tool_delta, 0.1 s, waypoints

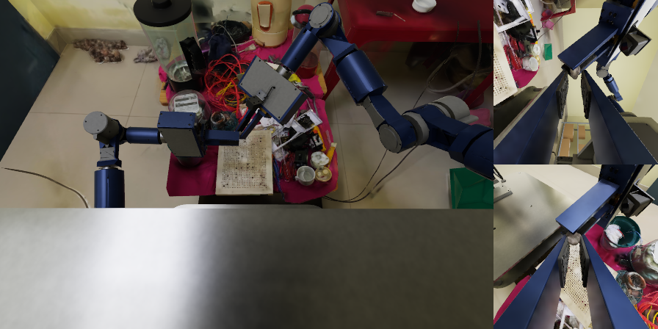R -14 486 312, -55 68 -48, -65 0 76, 12. L -35 484 292, 100 3 -2, 3 -100 0, 16. Base. Head 0 66. Camera 723, 0 91 41, 100 0 0

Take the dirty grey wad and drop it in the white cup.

R500499500499500500494 L500500500501499499504 B500499501 E500499
